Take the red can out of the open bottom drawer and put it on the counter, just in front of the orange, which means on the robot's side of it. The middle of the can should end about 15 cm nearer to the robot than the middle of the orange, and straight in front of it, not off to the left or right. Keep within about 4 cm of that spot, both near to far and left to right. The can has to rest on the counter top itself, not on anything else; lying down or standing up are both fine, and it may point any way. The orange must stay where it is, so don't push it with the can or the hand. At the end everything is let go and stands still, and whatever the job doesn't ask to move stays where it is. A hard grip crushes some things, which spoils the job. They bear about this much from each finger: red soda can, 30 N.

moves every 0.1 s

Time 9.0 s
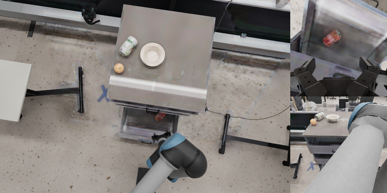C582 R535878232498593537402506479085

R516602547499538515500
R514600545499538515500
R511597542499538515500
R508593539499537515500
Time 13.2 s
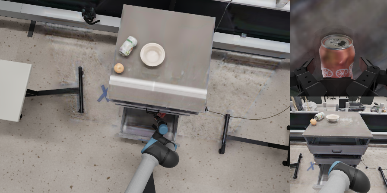C582 R539955262497593537424474559085

R500505501
R501505501
R501504501
R501504501
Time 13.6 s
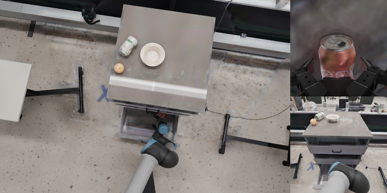C582 R539956263497593537424474559085

R501504501
R501504501
R501504501
R501504501
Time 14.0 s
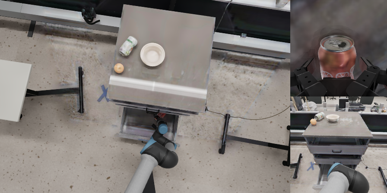C582 R539957263497593537424474559085

R501504502
R501504502
R500503501
R500502501
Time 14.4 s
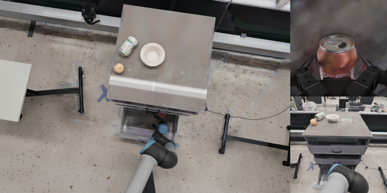C582 R539958263497593537424474559085

hold
hold
hold
hold
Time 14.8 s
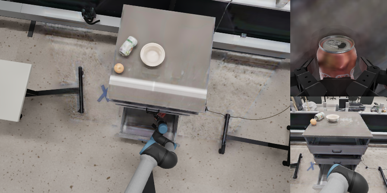C582 R539958264497593537424474559085

R501500499500500499477
R501500500500500499477
R501500500500500500477
hold
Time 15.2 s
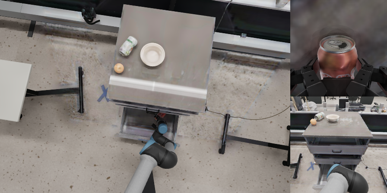C582 R539958264497593537424474559066

R500500500500500500492
hold
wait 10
R497489494
R494478488
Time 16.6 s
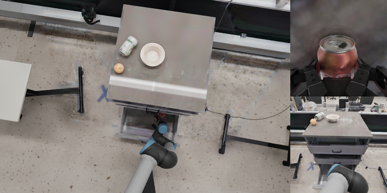C582 R539958263497593537424474559062

R489462478
R485448472
R478436464
R473428458
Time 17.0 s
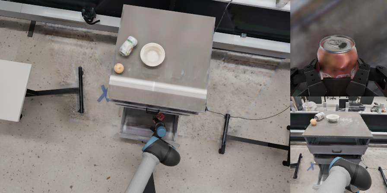C582 R535950257497593536424475559062

R478441467
R474440464
R470440462
R467439460
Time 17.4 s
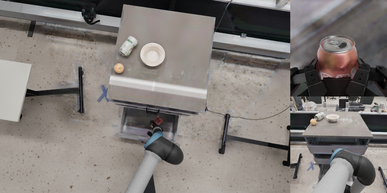C582 R528936247497593536424475559062

R465439459
R473452470
R482466481
R491479491
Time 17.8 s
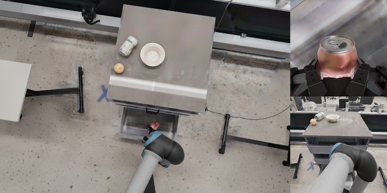C582 R520923237497593536424475559062

R496488498
R499493501
R501495503
R501498503
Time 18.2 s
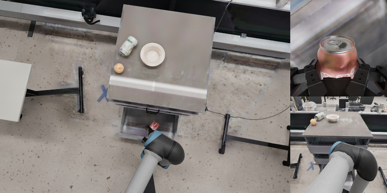C582 R519921236497593536424474559062

R502499503
R501501502
hold
R501502500
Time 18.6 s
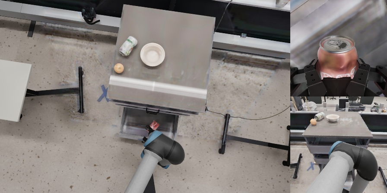C582 R519920237497593537424474559062

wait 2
R500502499
R499501498
R499501498
R499501498
R499501498
R499501498
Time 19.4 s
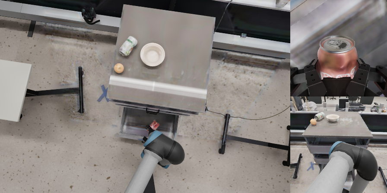C582 R520920237497593537424474559062

hold
hold
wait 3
R493483502
R486467504
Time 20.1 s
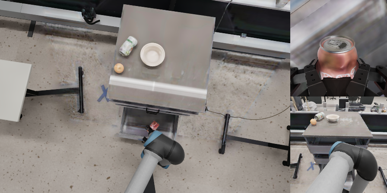C582 R519921237497593536424474559062

R478446506
R472430509
R468419511501502500500
R474434509
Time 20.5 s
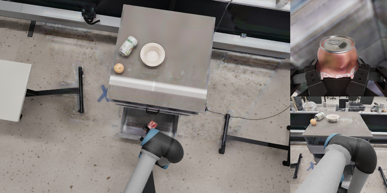C582 R513906238497593536424474560062

R472431510
R471428510501504500500
R468421511500505499500
R474436509500504499500
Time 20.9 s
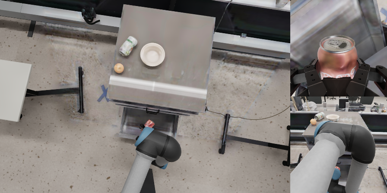C582 R506890240498593536426474562062

R472432510500505499500
R471428510501506500500
R468421510501507500500
R465414511501508500500
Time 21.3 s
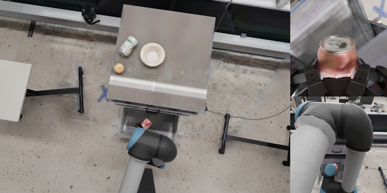C582 R500873242500593537429474566062

R472432509501506500500
R471430508500506500500
R469428508500507500500
R466421509500508500500
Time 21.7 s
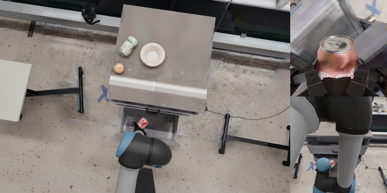C582 R493856243502593536433474569062

R464415510500509500500
R471432508501507500500
R471430508501507500500
R469428508501507499500
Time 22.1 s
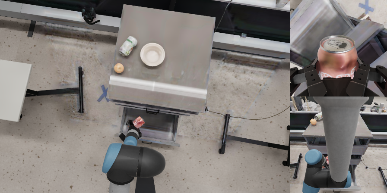C582 R485839245505593536438474574062

R467421509500508499500
R464415509500509499500
R471432507500507500500
R470430507501507500500
